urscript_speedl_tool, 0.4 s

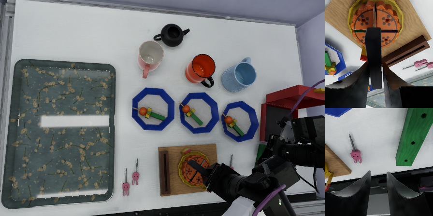R 470 609 -77, -1 100 -1, 96 0 -27, 23. L 259 576 -101, 12 99 -10, -59 0 -81, 18. Camera 708, 21 97 15, 98 -21 0

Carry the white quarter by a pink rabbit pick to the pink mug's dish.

speedl(in_tool([0.000, 0.000, 0.000, 0.00, 0.00, 0.01]), a=5) # right
rq_move(179) # right
speedl(in_tool([0.000, 0.001, 0.001, -0.01, -0.01, -0.01]), a=5) # left
rq_move(255) # left
